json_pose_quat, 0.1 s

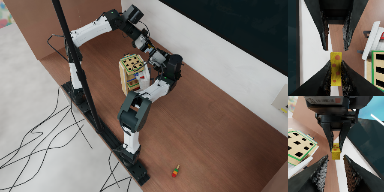R 397 12 352, 24 97 -3, 73 -16 66, 37. L 405 56 354, 48 -56 -68, -74 17 -66, 22. Camera -168 -549 1070, 38 44 -81, 76 -65 0
{"right": {"position": [0.397, 0.012, 0.352], "rotation": [0.205, -0.372, -0.614, -0.666], "gripper": 0.037}, "left": {"position": [0.405, 0.056, 0.354], "rotation": [0.047, -0.507, 0.762, -0.400], "gripper": 0.022}}

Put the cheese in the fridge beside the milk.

{"right": {"position": [0.401, 0.013, 0.350], "rotation": [0.207, -0.376, -0.611, -0.665], "gripper": 0.038}, "left": {"rotation": [0.046, -0.507, 0.762, -0.399], "gripper": 0.000}}
